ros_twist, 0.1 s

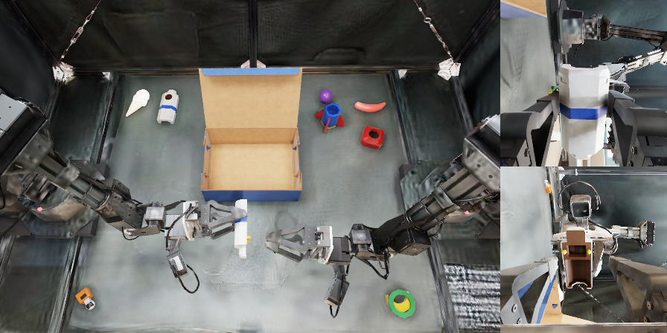R -136 -41 157, 0 100 -1, 0 1 100, 60. L -87 19 148, 1 -100 -6, -1 -6 100, 47. Camera -295 -15 828, 43 2 -90, 1 -100 -2

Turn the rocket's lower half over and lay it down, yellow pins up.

right_twist: {linear: {x: 0.000, y: 0.000, z: 0.000}, angular: {x: 0.00, y: 0.00, z: 0.00}}
right_gripper: {position: 0.061}
left_twist: {linear: {x: -0.004, y: -0.006, z: -0.002}, angular: {x: -0.03, y: -0.02, z: 0.00}}
left_gripper: {position: 0.032}
